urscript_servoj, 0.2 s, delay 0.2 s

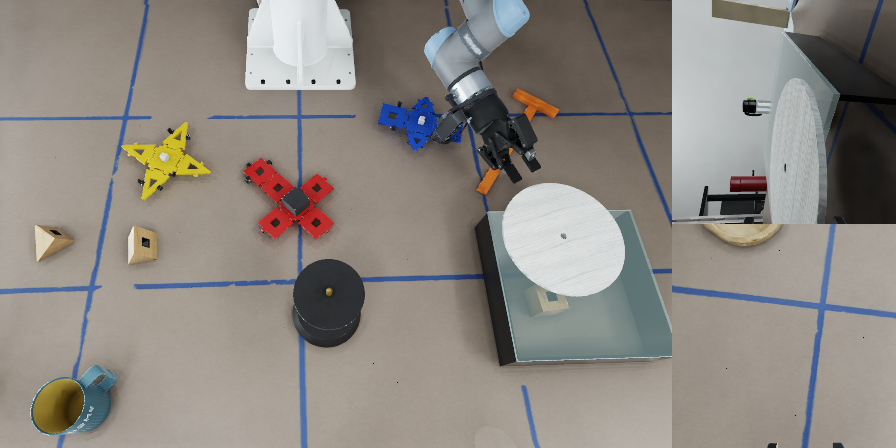R joints 86 -94 98 -92 134 -1, 468 -780 209, -3 0 -100, 11 -99 0, 40. L joints -9 -96 -109 -59 -28 -55, 429 433 110, 87 46 -20, -15 -13 -98, 56. Camera 846 8 819, -41 7 -91, 5 100 5
servoj([1.5006, -1.6334, 1.7189, -1.6102, 2.3316, -0.0233]) # right
rq_move(138) # right
servoj([-0.1490, -1.6669, -1.9086, -1.0265, -0.4874, -0.9683]) # left
rq_move(92) # left

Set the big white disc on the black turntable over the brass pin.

rq_move(140) # right
servoj([-0.1107, -1.7518, -1.7935, -0.7460, -0.4096, -1.2142]) # left
rq_move(93) # left
